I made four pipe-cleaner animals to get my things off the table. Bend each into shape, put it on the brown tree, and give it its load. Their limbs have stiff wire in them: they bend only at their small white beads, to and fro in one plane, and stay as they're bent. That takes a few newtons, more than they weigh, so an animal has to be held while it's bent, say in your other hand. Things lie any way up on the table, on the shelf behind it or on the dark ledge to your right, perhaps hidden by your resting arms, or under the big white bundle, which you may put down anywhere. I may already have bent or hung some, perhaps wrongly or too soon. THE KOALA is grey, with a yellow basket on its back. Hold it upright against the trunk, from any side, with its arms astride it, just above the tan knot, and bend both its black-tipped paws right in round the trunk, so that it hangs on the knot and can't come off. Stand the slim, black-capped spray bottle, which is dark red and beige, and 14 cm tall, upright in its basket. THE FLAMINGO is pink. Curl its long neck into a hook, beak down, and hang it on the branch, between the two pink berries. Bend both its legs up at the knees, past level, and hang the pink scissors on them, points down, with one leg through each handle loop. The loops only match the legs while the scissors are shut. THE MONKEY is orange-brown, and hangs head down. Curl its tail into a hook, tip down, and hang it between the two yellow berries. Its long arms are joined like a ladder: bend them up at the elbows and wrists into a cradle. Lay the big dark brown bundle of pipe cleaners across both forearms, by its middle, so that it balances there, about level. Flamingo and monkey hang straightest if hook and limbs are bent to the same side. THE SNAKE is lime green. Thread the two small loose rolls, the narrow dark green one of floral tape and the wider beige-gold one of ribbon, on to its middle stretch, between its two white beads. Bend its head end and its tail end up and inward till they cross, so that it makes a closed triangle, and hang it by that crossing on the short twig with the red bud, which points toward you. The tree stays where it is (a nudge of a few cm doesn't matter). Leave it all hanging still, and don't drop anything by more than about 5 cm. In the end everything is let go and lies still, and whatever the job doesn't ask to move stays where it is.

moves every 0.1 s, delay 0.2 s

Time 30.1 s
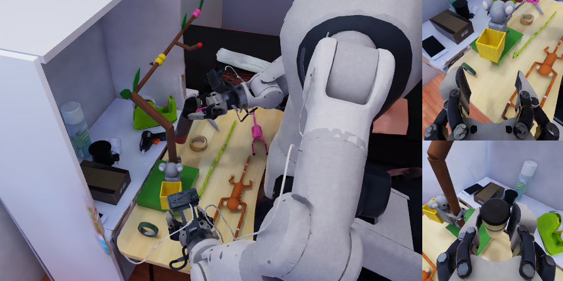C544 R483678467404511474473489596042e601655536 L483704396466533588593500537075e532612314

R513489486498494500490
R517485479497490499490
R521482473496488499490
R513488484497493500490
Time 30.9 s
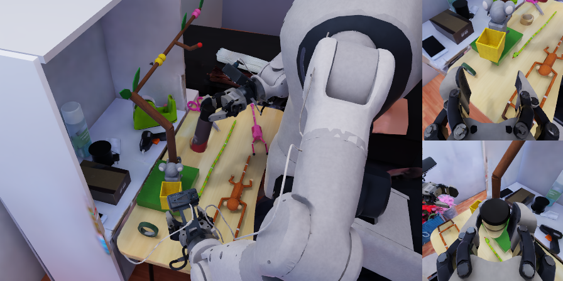C544 R497667450416510447447500585042e603651541 L483704396466533588593500537075e532612314

R501472457500486498490e476518483
R491479463501490498490e472520477
R485484468502493498490
R489489480502495499490
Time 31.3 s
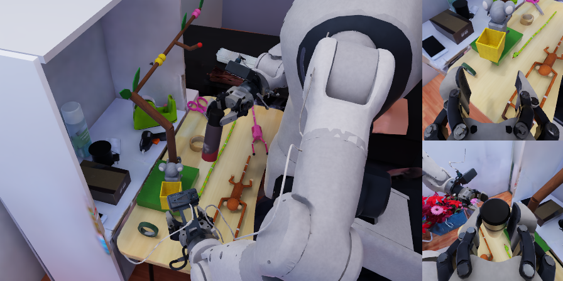C544 R501657432431513429429503570042e596655537 L483704396466533588593500537075e532612314

R484497483503498498490
R475506482505500496490
R470505478506500496490
R479503485504500498490
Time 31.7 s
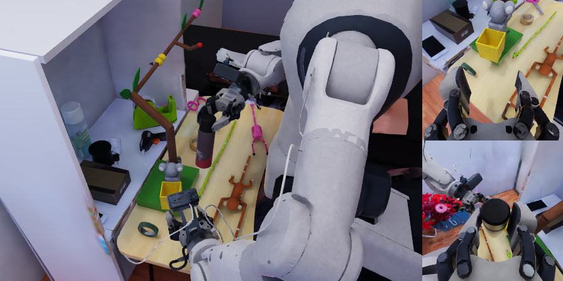C544 R495655423435519426425503567042e585659530 L483704396466533588593500537075e532612314

R479507489504502499490
R473516490506505497490
R471517490506505497490
R480511492504503498490
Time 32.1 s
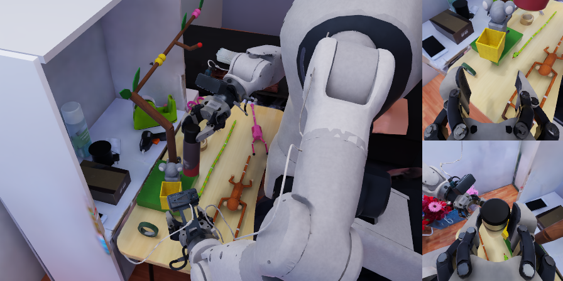C544 R485658417434528430427501568042e575662522 L483704396466533588593500537075e532612314

R483511496504504498490e491503484
R484511496504504499490
R486510497503504498490
R489509498503503499490
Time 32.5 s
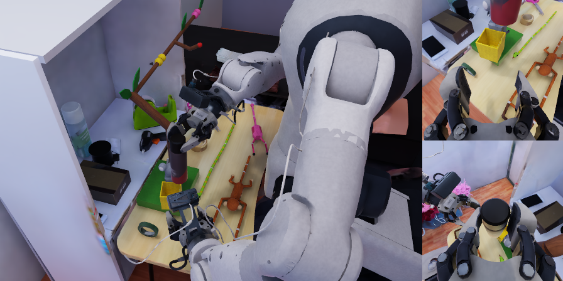C544 R477663414432534436431499572042e569663515 L483704396466533588593500537075e532612314

R491506498502502500490
R492506498501502499490
R493504498501502499490
R494504498
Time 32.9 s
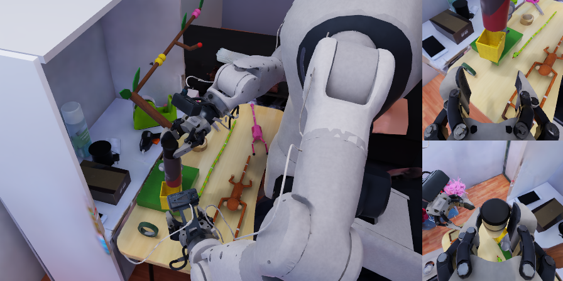C544 R473667414430537440434497575042e566663511 L483704396466533588593500537075e532612314

R494504499502501500490
R494504499
R495502498501501500490
R497501499
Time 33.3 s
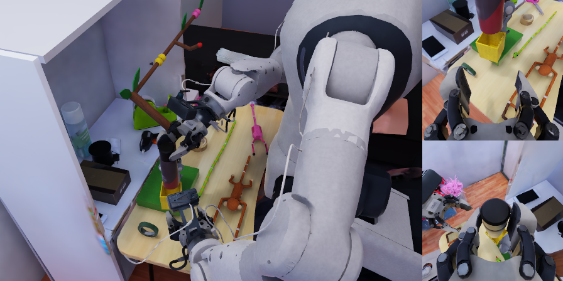C544 R470669413429539442435497576042e565663510 L483704396466533588593500537075e532612314

hold
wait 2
R500504501
R501509502
R501514502
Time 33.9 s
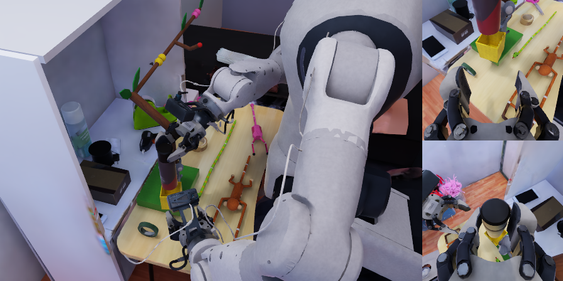C544 R469669413428540442436496577042e564663509 L483704396466533588593500537075e532612314

R501516502
R501516502
R501517501
R501519501
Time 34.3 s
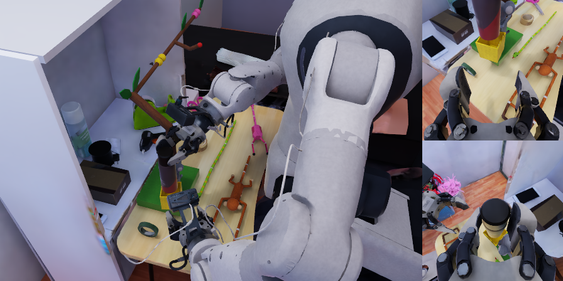C544 R469674414428539442436496577042e566663509 L483704396466533588593500537075e532612314

R501520501
R502520501
R503520501
R501514501
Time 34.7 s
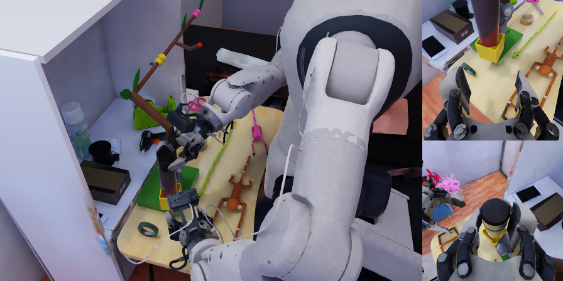C544 R469680414428539442436496577042e567664509 L483704396466533588593500537075e532612314

R501509501
R501507500
R501508500
R501509500
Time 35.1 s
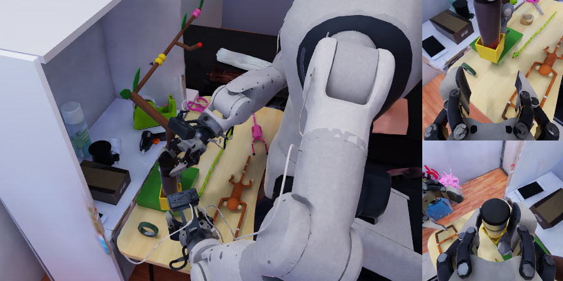C544 R470685414428540442436496577042e568664509 L483704396466533588593500537075e532612314

R501508500
R501508500
R501507500
R501504500
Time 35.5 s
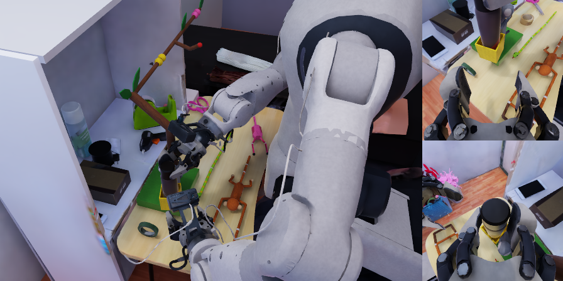C544 R470687414428540443436496577042e569664509 L483704396466533588593500537075e532612314

hold
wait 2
R501500500500500500515
R501500500500500500515
R500500500500500500514
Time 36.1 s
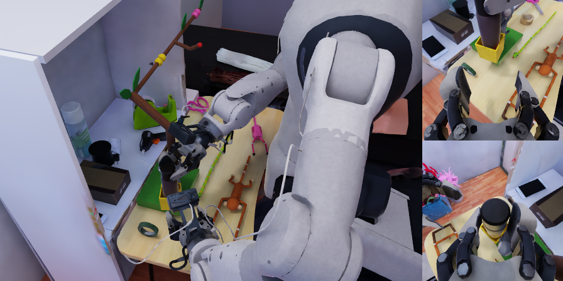C544 R470689414428540443436496577043e569664509 L483704396466533588593500537075e532612314

hold
hold
hold
hold
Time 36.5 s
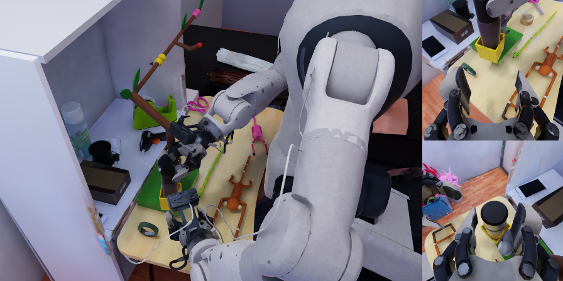C544 R470689414428540442436496577056e570664510 L483704396466533588593500537075e532612314

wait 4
R508496507
R517491513
R521488516
R521486516
R521487517
R521487516
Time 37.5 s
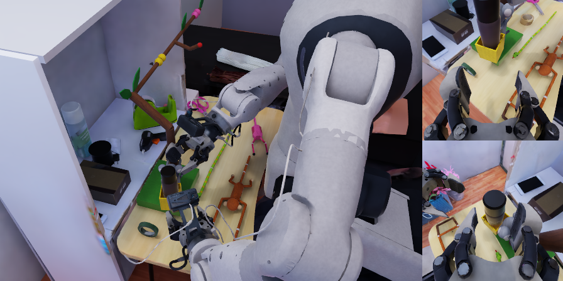C544 R476686419428540443436496577057e574664515 L483704396466533588593500537075e532612314

R515491511 L512506507497504502480
R508494506499500499500 L524512515493508503480
R504497503 L527512516493508502487
R504497503499500499500 L526511517492508503500
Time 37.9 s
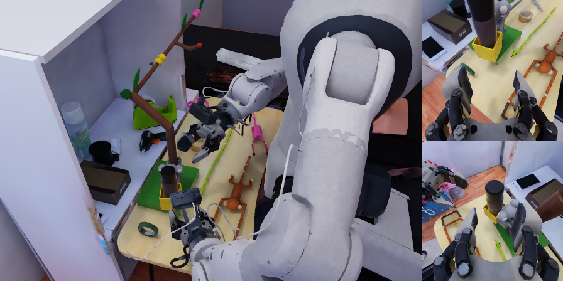C544 R483682425429540442436496577057e580663521 L486705397468535588594503533064e532612314

R505497504498499499500 L527513518490510504500
R504498503 L520508515493507502500
R503497503 L518507516492508502500
R505496503499500499500 L523511520488511503500
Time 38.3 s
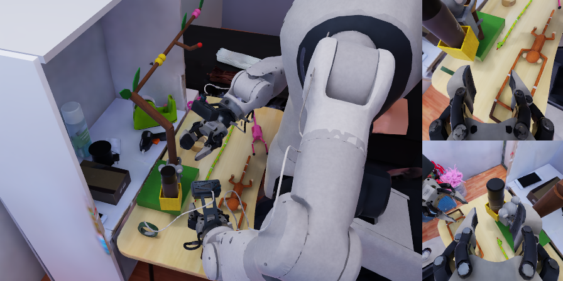C544 R484681426430540441435498576057e581663523 L497711403477545586597511520056e532613314

R506496504 L525511526488511503500
R505497504499499499500 L524511527488511502500
R505497504 L523512527488512502500
R505496505499500499500 L522511528488511502500
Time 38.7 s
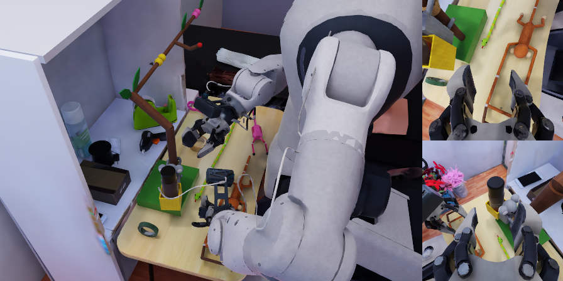C544 R486680427430540441435499576057e582662525 L505716410487559580599516503056e531615316

R504497502 L514506519493507501500
R503498502 L514506521494507501500
R503498503499499499500 L514512520491508502500
R503498503 L516508524493507502500
